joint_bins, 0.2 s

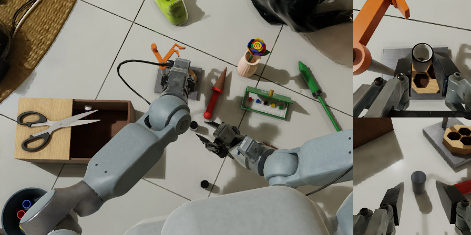R joints -25 46 -88 93 53 17 30, 296 -54 73, 54 54 -64, 71 -71 0, 42. L joints 45 -71 29 -85 -54 34 -39, 473 -23 103, 57 -20 -80, -36 -93 -2, 23. Camera 115 53 1435, 16 -3 -99, -17 -99 0

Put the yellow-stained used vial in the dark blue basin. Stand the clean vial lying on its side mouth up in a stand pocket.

127 133 129 121 130 129 126 107 128 128 129 130 129 126 129 0
